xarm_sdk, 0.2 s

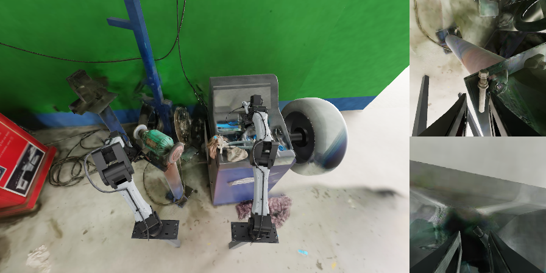R 635 -275 905, 57 -8 -82, 23 -94 25, 32. L 380 389 827, 32 -28 -91, 68 -60 42, 26. Camera -120 -1 1676, 62 1 -79, 3 -100 0
right.set_servo_cartesian([635.2, -274.9, 904.7, 163.1, -30.9, 22.7])
right.set_gripper_position(277)
left.set_servo_cartesian([380.1, 388.6, 826.8, 155.1, 0.0, 48.6])
left.set_gripper_position(229)

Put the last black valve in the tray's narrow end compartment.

right.set_servo_cartesian([635.2, -274.9, 904.7, 163.2, -30.9, 22.7])
right.set_gripper_position(278)
left.set_servo_cartesian([389.2, 394.2, 834.7, 154.5, -2.4, 48.6])
left.set_gripper_position(221)
